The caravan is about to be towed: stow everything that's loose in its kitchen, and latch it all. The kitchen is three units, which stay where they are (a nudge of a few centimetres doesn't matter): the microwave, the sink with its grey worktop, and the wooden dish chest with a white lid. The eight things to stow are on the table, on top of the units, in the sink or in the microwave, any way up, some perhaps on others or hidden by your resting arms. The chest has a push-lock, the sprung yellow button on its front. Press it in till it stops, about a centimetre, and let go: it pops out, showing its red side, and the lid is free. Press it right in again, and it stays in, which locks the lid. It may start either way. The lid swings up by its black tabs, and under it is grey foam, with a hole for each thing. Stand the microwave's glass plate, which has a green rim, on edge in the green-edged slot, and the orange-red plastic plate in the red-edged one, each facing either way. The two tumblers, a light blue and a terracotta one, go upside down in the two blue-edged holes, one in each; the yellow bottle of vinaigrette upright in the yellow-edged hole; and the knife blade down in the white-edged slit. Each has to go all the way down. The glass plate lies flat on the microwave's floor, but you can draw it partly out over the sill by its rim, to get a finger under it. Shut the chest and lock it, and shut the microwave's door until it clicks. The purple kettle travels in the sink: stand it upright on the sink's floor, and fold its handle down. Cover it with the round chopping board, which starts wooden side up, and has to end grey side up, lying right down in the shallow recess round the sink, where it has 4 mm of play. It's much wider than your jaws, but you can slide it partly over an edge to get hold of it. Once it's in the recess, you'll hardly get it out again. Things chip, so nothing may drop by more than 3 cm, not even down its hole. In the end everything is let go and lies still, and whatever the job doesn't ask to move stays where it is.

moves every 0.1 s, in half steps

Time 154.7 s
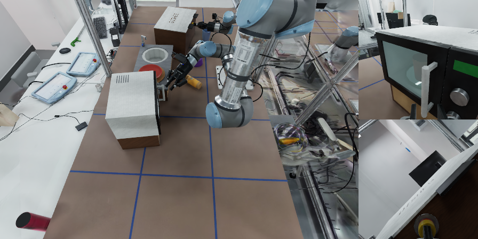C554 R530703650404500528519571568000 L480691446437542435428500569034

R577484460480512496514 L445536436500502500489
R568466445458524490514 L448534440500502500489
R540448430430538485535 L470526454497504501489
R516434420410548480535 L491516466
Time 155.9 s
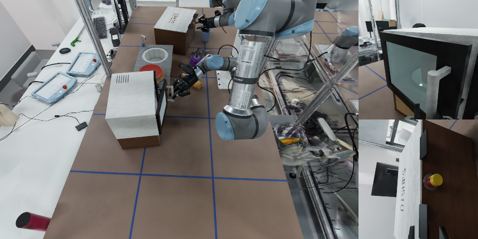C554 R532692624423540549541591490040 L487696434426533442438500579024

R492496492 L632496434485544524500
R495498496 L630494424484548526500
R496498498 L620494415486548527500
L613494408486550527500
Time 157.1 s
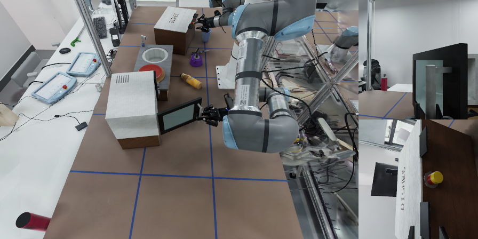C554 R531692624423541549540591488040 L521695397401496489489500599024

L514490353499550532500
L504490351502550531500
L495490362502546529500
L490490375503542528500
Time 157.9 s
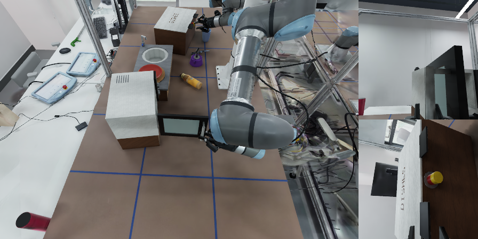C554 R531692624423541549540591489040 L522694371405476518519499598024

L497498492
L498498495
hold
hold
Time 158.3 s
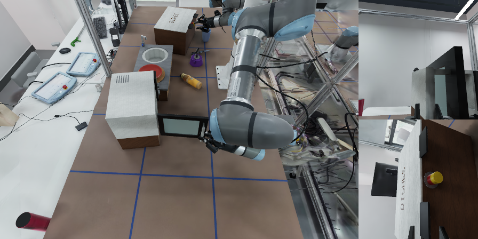C554 R531692624423541549540591489040 L521693370405476519520499598024

hold
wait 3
R485508509 L526506496
R472514518 L552514492
R457520527 L573522497496496500512
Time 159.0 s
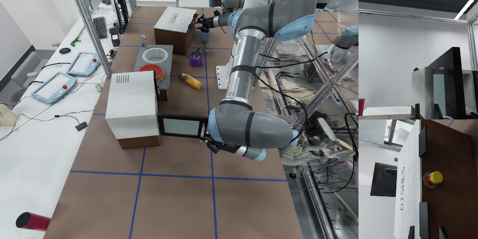C554 R530692624423541549541591488040 L524694369405476519520499598024

R449524532 L587528506492492499512
R445526535500502500494 L593540541479476493535
R445526535500502500494 L598552576470462489535
R457502527498500499491 L581572614465448480540
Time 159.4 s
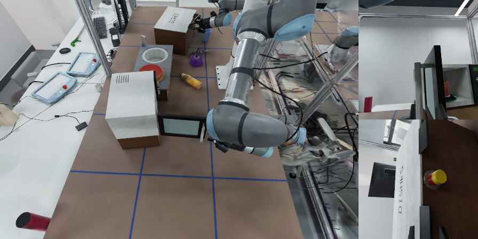C554 R524695628423541549541591488038 L534698373403479513512506599042

R467478520498498499491 L562588641465440476540
R479456513497498497490 L506604645479440469539
R483438508497496497492 L458616641491444466529
R484424506496496494492 L403612626507452468518
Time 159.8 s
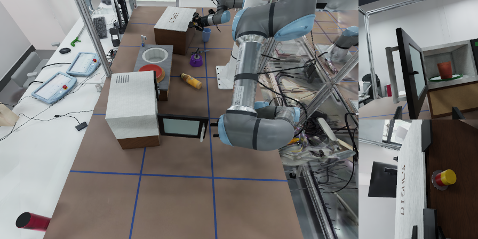C554 R521692629423543548542590487030 L538711388401491490488517598080

R483412508496496494493 L363606612519460471512
R474386510494494489500 L331576600525468478500
R463362514493494486500 L311546591527474483500
R448344519488492477500 L297506583524480491500
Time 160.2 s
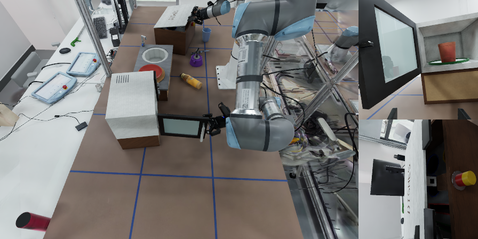C554 R518679630424547546546588486025 L520722400404503474474511596087

R436332522485492469500 L291476576519484497500
R419332525482490461500 L293444568514488502500
R407332527480490456500 L295422563510490507500
R393340529477488453500 L298406555509492510500
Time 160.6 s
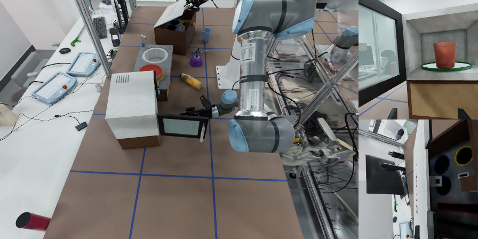C554 R508660634432561541559578481024 L495718408405506468468505595087

R383346532477488453500 L302396553506492511500
R370356532474488454500 L311394546505494513500
R360366534474488454500 L319396543503494512500
R348378538473488453500 L344408536502494510500
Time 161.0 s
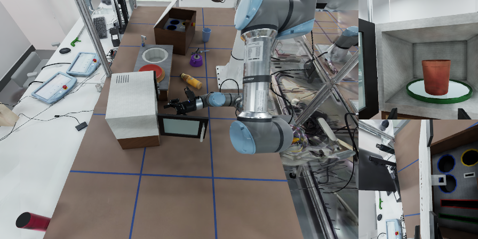C554 R494644638446578532575562477024 L473706414406503465465502594087

R340388541473490453500 L369422530502496510500
R331404546473492453500 L410444521501498507500
R325416550473492453500 L444466513
R322434552473494453500 L468480508
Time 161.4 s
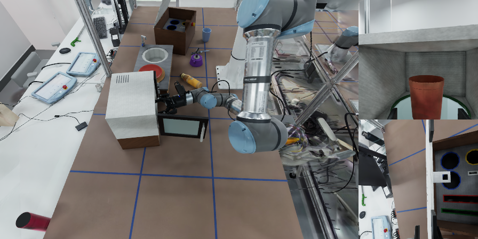C554 R474633643462590522587543474024 L460699417407500464464500593087

R319448553473496453500 L483490503
R323466555473496453500 L490494502
R326480552474498456500 L495496502
R351492546476498461500
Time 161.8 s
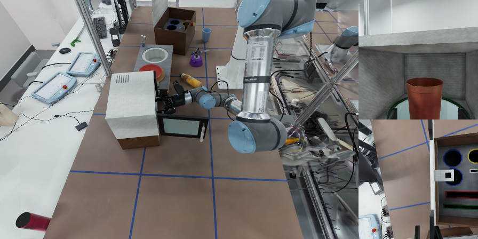C554 R452629649481597511594522472024 L459698417407500464464500593087

R376500539480500467500
R399506532483500473500
R415510528486500476500
R425512526489500480500
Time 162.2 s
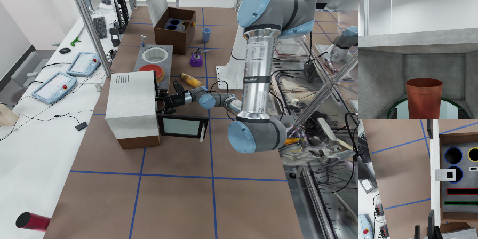C554 R439630653493600504596508472024 L459698418407499464464500593087

R430514524488500482500
R449510517493500486500
R465506511495500491500
R480502506
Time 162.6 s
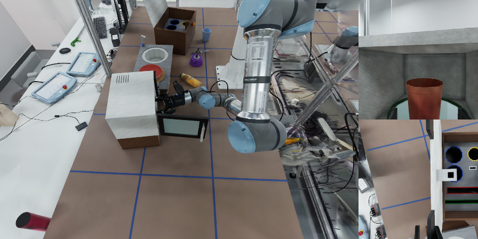C554 R432632655500600500596500471024 L459698417407499464464500593087

R489500504
R495500502
hold
hold
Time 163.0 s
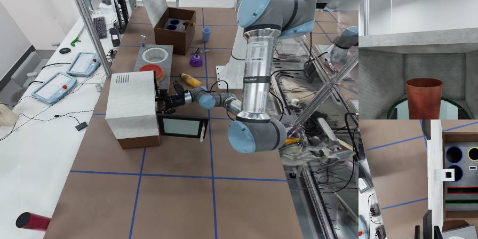C554 R431632656500600500596500472024 L459698418407499464464500593087

hold
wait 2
L476502490
L452502479
L430504469
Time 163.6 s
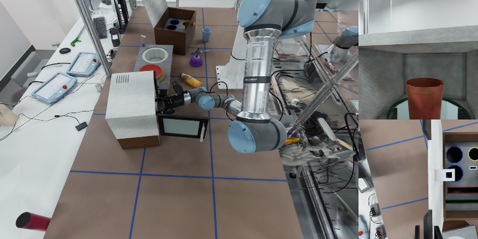C554 R431632656500600500596500472024 L457698416407500464464500593087

L418502468
L414500467
L414498467
L434498475
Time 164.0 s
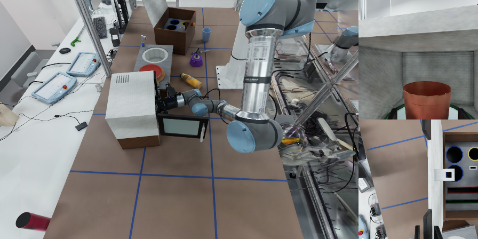C554 R431631655500600500596500472024 L447699413407500464464500593087

L454498484
L474498491
L486498496
L492498499
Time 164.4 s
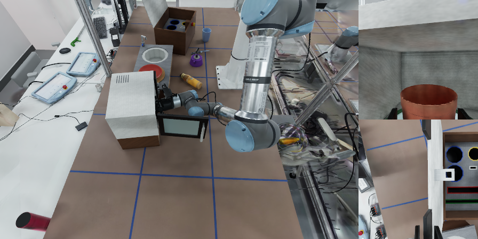C554 R431631655500600500596500472024 L443698411407500464464500593087

L496498500
hold
hold
hold
hold
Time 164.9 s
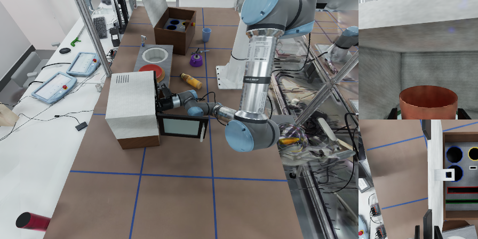C554 R431632656500600500596500472024 L442698411407499464464500593087

L503500499501498498460
L502500501501498498460
L502500501501500498460
hold
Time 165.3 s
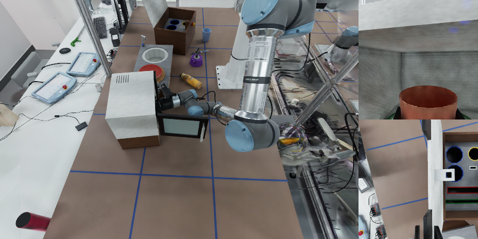C554 R431632656500600500596500472024 L442698411407500464464500593073

L501502498500500500460
L501502498500500500460
L501502498500500500460
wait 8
R500470500500500500507 L513484501
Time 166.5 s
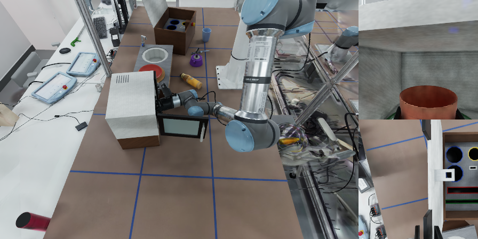C554 R431632656500600500596500471024 L443698411407500464464500593073

R500440500500500500507 L527466503
R514420489499492513527 L563464506
R527406475500482524527 L595466512
R555418439495472546540 L622470517
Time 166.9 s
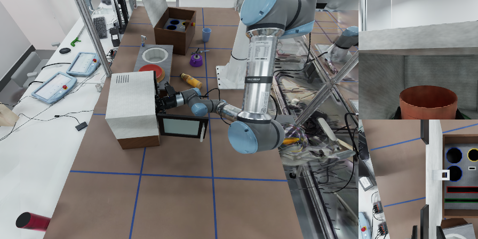C554 R433624654496600500597503474037 L449695411407501464464500593073

R579434410491462564540 L635474520
R594460375478470574540 L639460542505502498490
R605480345465478579535 L638446559511502496490
R608496320449490576525 L636420588517502490490
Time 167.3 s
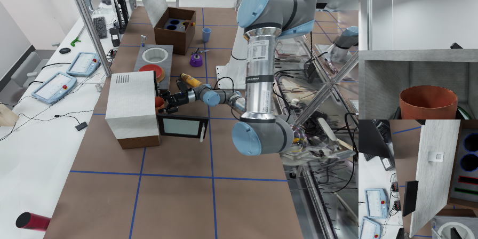C554 R442619641469595491594530485075 L466692416407502464464499593073

R609504308438500571516 L634400612524502486490
R610514299430504565508 L633386629527502483490
R609520297424506558500 L633376640530502481490
R613532303420500552500 L625374653536502479490
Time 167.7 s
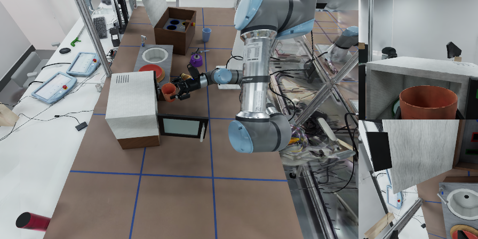C554 R453622618443577469582550474087 L482679431407512466464492593073

R617542309419496545500 L617374661539500476490
R624560323421484535500 L600380675548500471490
R629576336422474527500 L586388687554500467490
R630590359430462519500 L561400699563498462490
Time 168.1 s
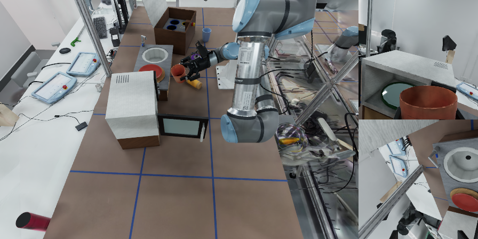C554 R467629596435552445575553461087 L494665452409529469463479590073

R630600378435454513500 L542412711570498456490
R614594404448456508500 L516426721576498451490
R598584425458460506500 L495436729582498449490
R569558452472472503500 L475446734587498447490
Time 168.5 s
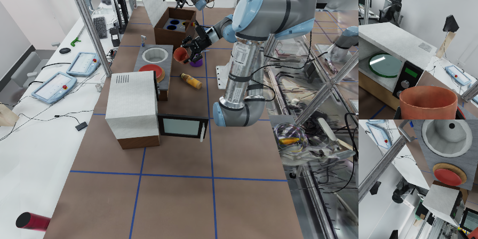C554 R481640583445534424580548464087 L498657477418554480455461580073

R543536471482482501500 L460452738590498446490
R524520485491490500500 L450456742591498446490
R512510492496496500500 L443458744591498446490
R506504496 L438462744591498448490
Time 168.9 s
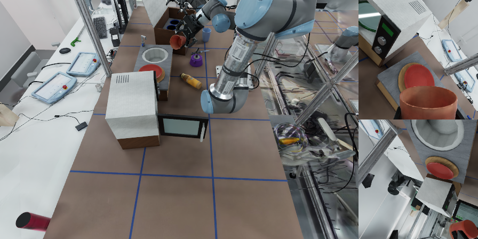C554 R485643581449530419582546466087 L493654506434575503442446561073

L435464742589498452490
L428472737587500457490
L423478735583500465490
L415490723577502475490
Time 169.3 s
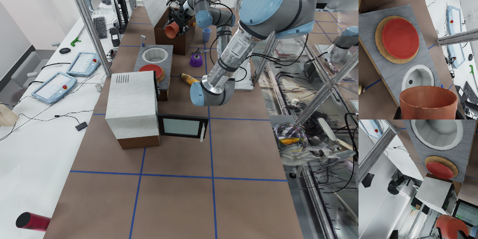C554 R485644580449530419582546466087 L484652535448580531431440539073

L411500712568502484490
L419506679556502492490
L427508649545502496490
L448504602531500498490
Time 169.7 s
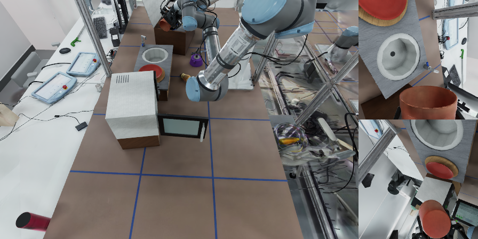C554 R485644580449530419582546466087 L475653557453572550428435524073

L465500563520500500490
L480496535511500500490
L488494517506500501490
L494492508
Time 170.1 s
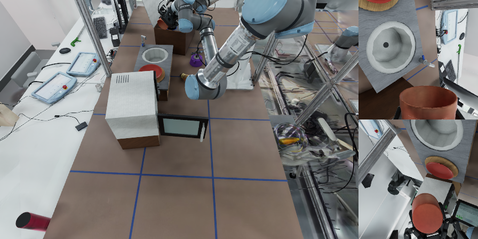C554 R485644580449530419582546465087 L472654563453569555427434521073

L496490505
L497492503
L497492501
L498496499
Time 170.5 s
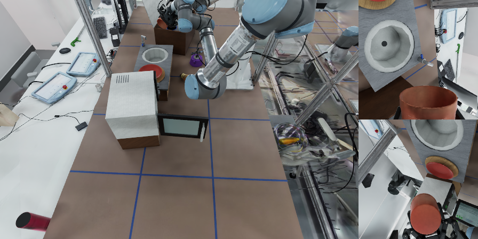C554 R485644580449530419582546465087 L472653564453569555428434520073

hold
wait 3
R487508479
R475514458503500499500
R465520445
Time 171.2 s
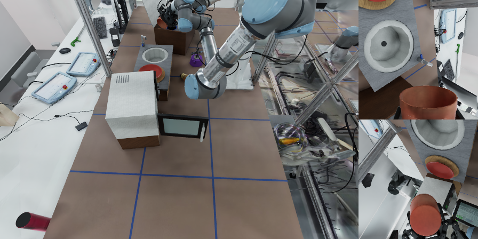C554 R484644579449530419582546466087 L471653564452568555428434520073

R460526437
R460526437
R462526437
R471520452
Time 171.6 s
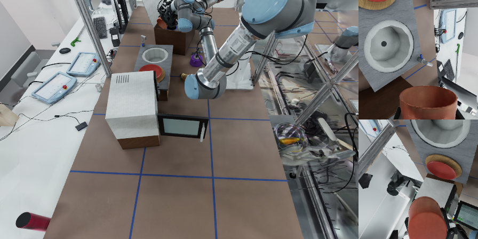C554 R479647571449531420582546466087 L471653563452568555428434520073

R480514467
R489510480501502498460
R494508489501502498460
R498506495501500498460
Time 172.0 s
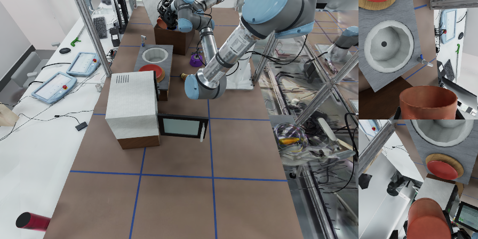C554 R477648568449531420582546466081 L471653563453569555428434520073

R499504497
R500502500500500500460
R500500500500500500460
R499500502500500500460 L503498503
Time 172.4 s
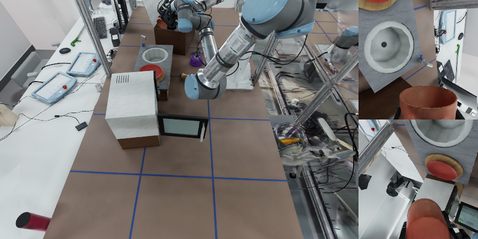C554 R477648568449531420582546466064 L471653563452569555428434520073

R499500502500500500460 L503498503
R499498502 L503498503
R501498503 L503498503
L503498503
L503498503
L503498503
L503498503
L503498503
L503498503
L503498503
L503498503
L503498503
L503498503
L503498503
L503498503
L503498503
L503498503
L503498503
L503498503500500500514
L503498503500500500514
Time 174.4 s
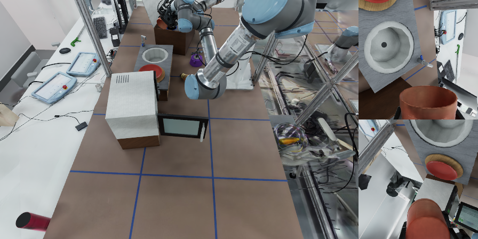C554 R477648568449531420582546466064 L471653563452569555428434520073

L503498503500500500514
L503498503500500500514
L503498503500502500513
L501496503
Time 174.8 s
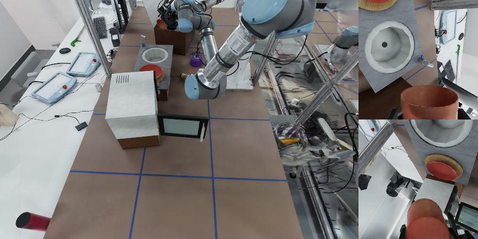C554 R477648568449532420582546466064 L472653563452569555428434520087

L501496503
L499496502
hold
hold
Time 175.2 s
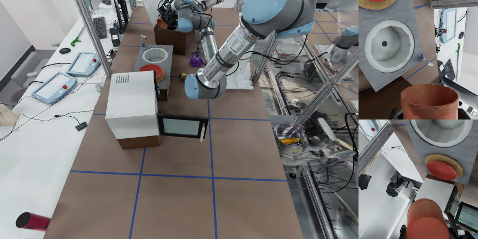C554 R477648568449531420582546466064 L472653564453569555428434521087

hold
hold
L508488486
L519474476
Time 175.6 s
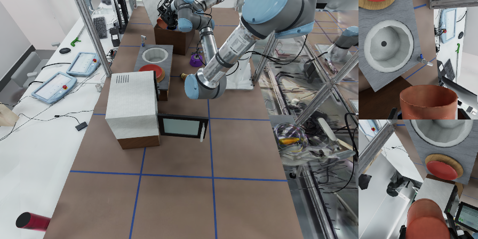C554 R477648568449531420582546466064 L472652564453569555428434520087

L532456462
L540448450
L540448450
L538452453
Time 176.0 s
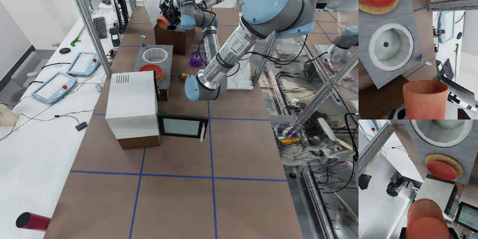C554 R477648568449531420582546466064 L476646559453568555428434520087

L528466466
L519480478
L511490485
L506496492
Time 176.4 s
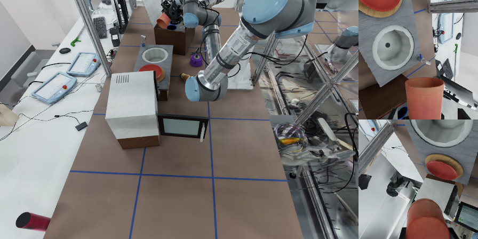C554 R477648568449531420582546466064 L478643556453568555428434520087

L502500495
L502502496
hold
hold
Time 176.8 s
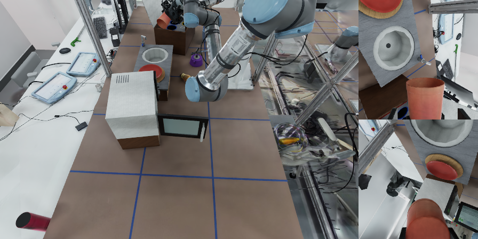C554 R477648568449531420582546466064 L479642555453569555428434520087

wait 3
R502514531513500495490 L508506466500486491500
R502528564525500489490 L517512431497474481500
R506548616544498480490 L537536387495452467500
R507564658560498474490 L556560354493434457500
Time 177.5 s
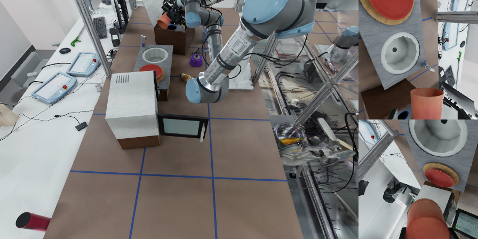C554 R477651575451541423584545470064 L481644548452573550422439514087

R508576689571496468490 L573598349490422454500
R510582710576496466490 L589628353486416452500
R512584722578494462490 L597658379484416456500
R514584727578492462490 L602678403483420460500
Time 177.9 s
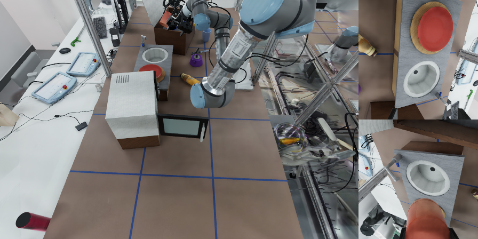C554 R478662598459569440590541486064 L490659531455584530411456488087

R515584729576490461490 L603692430482424466500
R516582730573486462490 L603700449481428470500
R516582730569484463490 L604706463480432471500
R516580730566480464490 L605710470481434474500
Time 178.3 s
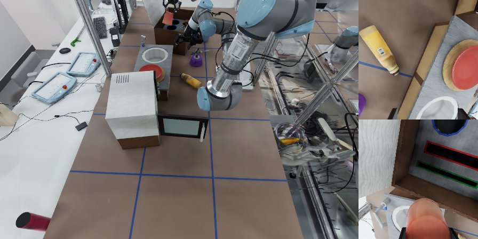C554 R479672626474590464596528502064 L502682524461592510413467463087

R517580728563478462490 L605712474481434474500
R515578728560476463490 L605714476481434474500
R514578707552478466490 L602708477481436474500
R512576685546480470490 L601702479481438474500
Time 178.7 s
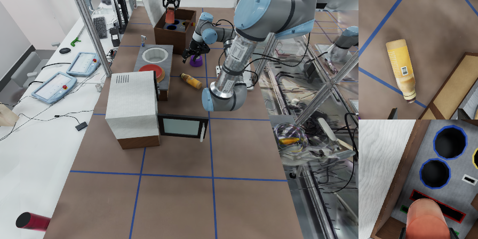C554 R480682653490599487598512516063 L514708521471595493423472443087

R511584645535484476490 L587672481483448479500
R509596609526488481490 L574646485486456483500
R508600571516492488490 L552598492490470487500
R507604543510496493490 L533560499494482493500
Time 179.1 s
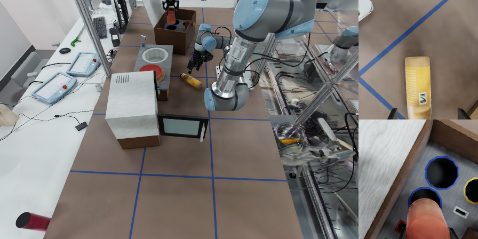C554 R481693667499600499598501522063 L523726519481597482433474431087

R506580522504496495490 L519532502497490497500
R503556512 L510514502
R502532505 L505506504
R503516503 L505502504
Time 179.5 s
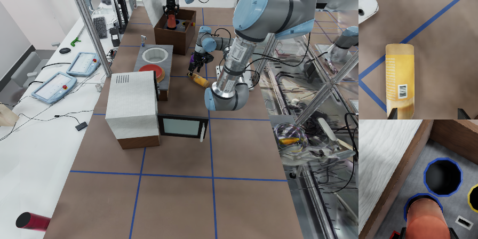C554 R482701669501600500597499523063 L525729519482596481435474429087

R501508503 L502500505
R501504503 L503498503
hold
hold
